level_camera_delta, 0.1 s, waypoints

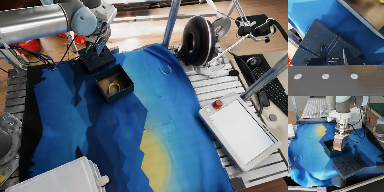R -158 708 590, 0 100 0, -33 0 -94, 28. Camera 815, 6 89 45, 100 -7 0

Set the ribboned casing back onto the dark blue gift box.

R476532544500515500501
